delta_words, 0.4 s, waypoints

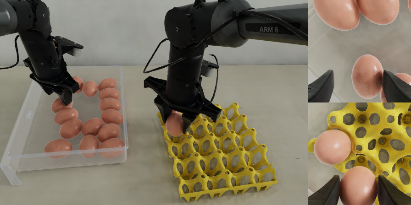R 51 376 372, -2 100 4, 81 4 -59, 42. L -241 398 488, -2 99 12, 84 8 -54, 56. Camera 457, 0 66 75, 100 -1 0

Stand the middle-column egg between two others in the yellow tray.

R right 2 down 18 away 2 tipnear 1 tipright 1 close 4 L right 2 down 27 near 2 tipnear 2 close 1
